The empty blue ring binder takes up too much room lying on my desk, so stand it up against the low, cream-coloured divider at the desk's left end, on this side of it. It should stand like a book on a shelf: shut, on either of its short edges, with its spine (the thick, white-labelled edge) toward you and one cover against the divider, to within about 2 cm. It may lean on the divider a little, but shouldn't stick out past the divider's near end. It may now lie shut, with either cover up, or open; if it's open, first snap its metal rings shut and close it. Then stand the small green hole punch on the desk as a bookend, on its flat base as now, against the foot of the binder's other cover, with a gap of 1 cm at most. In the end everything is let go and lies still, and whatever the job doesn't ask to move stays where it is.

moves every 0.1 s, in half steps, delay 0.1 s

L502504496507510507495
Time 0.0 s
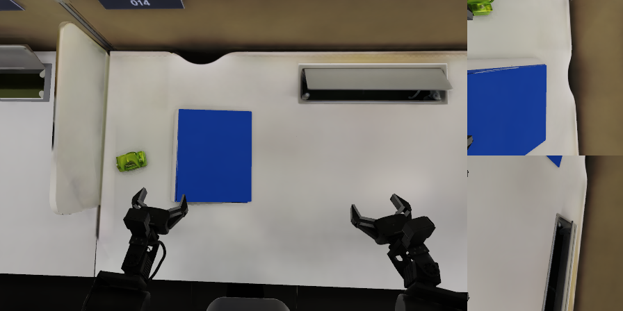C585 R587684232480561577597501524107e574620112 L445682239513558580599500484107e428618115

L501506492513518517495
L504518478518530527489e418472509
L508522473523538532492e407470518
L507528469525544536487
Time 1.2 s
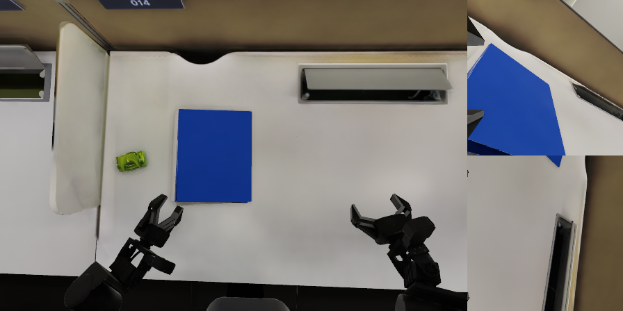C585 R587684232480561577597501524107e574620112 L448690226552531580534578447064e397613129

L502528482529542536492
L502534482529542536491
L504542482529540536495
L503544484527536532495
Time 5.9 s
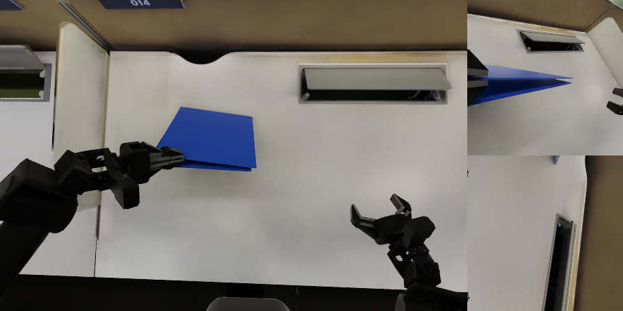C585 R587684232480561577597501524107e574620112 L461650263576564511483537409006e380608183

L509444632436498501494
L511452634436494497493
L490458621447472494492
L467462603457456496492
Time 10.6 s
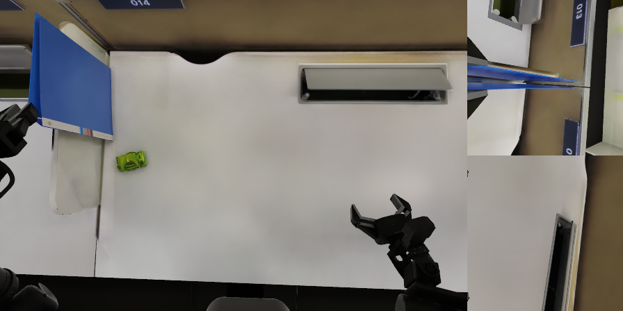C585 R587684232480561577597501524107e574620112 L381634284491567574599500512033e390624177

L600552397462412483513e495498444
L598604375452400474518e470466428
L596652357441394465513e442426435
L588694352435396461517e425398466
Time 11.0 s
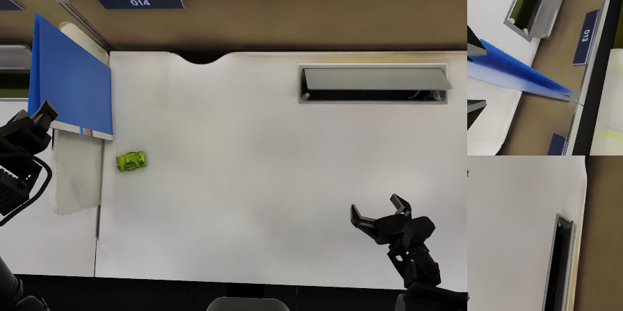C585 R587684232480561577597501524107e574620112 L390634282474568569592495540052e388622174

L574712355437398461512e421384517
L561716368445396466515e437396563
L544716378454394474510e459416608
L523706394464390483513e485442638
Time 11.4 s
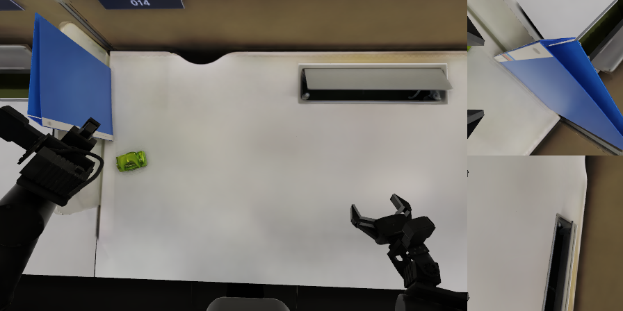C585 R587684232480561577597501524107e574620112 L402657272467585541567490573071e380612174

L498692410473386492509e515470653
L482670427482388502510e536496647
L471654444487392509506e556518638
L473618464493410513506e558524614
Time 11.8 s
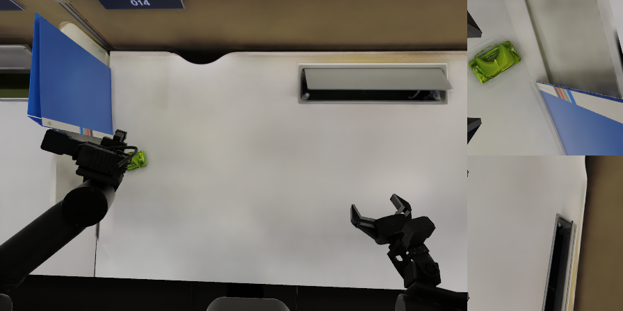C585 R587684232480561577597501524107e574620112 L408682262464593512527498596084e381610190

L483578487499436512500e553524586
L499526510502476506500
L505500518
L505496508
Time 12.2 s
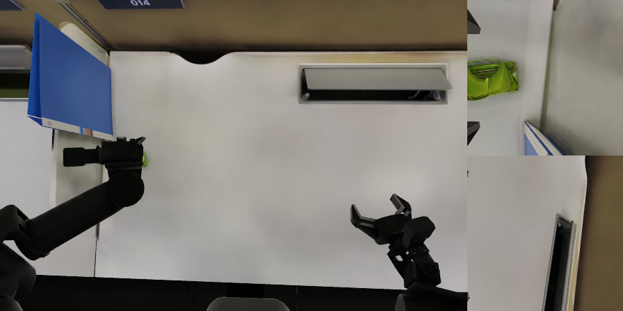C585 R587684232480561577597501524107e574620112 L405696258458590496492501600089e389614203

L504498506
L504498506
L504496506
L504498504
hold
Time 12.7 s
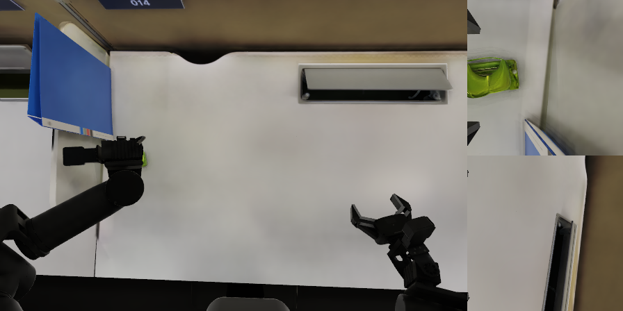C585 R587684232480561577597501524107e574620112 L405696259458591496492501600089e390614204

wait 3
L496528498499492510500
L492556497498484520500
L493568493496486522500
L492564499496488520500
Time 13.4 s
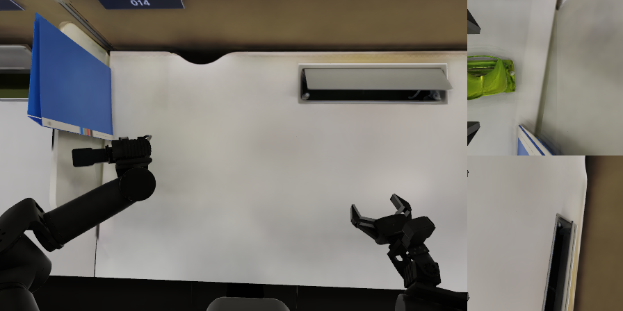C585 R587684232480561577597501524107e574620112 L404703259450587493485500599089e395619207

L490558497497490514493e553526528
L490552495499492510493e546520522
L492524501499498508460
L498506500498498502460
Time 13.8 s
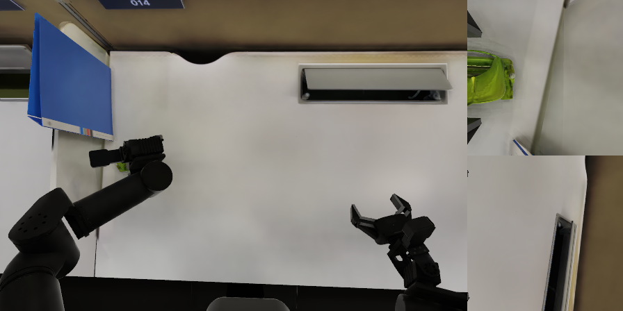C585 R587684232480561577597501524107e574620112 L402714258443581488479500598078e405624211

L500500500500500500460
L498500500500500500460
L498500500500500500460
L498500500500500500460
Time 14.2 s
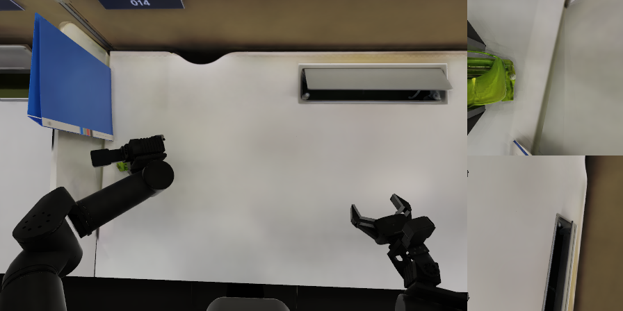C585 R587684232480561577597501524107e574620112 L402714258443581487479500598059e406624212

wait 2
L501478514
L504456528
L500460574502508502490
L493476611502514502490
